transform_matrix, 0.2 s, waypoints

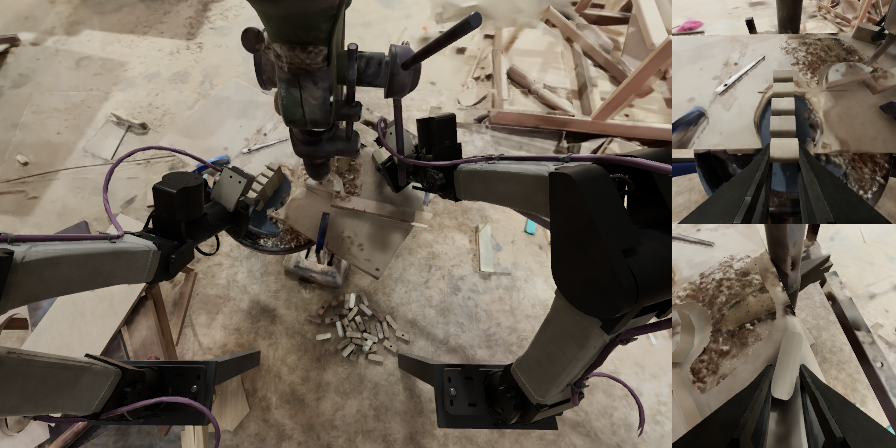R 464 -131 19, 52 42 -74, 63 -77 0, 27. L 362 169 36, 66 -40 -64, -52 -85 -1, 23. Camera 96 -15 612, 35 0 -94, 1 -100 1
right matrix: 0.573 0.633 0.521 0.464 0.469 -0.774 0.425 -0.131 0.672 0.001 -0.740 0.019; gripper: 0.027
left matrix: 0.542 -0.519 0.661 0.362 -0.335 -0.855 -0.397 0.169 0.771 -0.006 -0.637 0.036; gripper: 0.023

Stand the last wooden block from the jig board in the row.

right matrix: 0.580 0.627 0.520 0.463 0.464 -0.779 0.421 -0.132 0.670 -0.003 -0.743 0.019; gripper: 0.025
left gripper: 0.012
